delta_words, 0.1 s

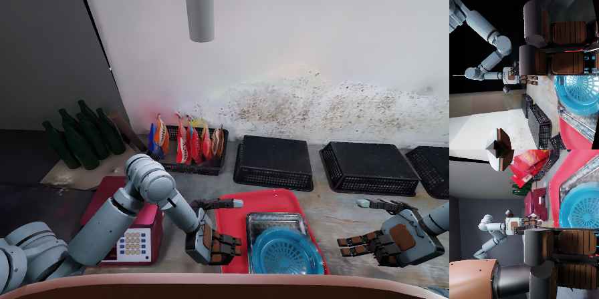R 354 551 267, -96 -22 19, 28 -85 44, 144, tips -79 -43 124, -125 -203 93, -100 -217 87, -14 -81 61, 5 -92 52. L 44 550 266, 97 -23 11, 25 89 -39, 147, tips -81 47 121, -118 210 87, -93 223 82, -12 83 62, 8 92 53. Base. Camera 866, 0 70 71, 100 0 0

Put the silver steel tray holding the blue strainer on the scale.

R down 14 tipaway 0 open 1t500500500i500500500m500499499r500500500l500500500 L down 14 tipaway 0 close 1t501500500m500500500r500500499l500500500
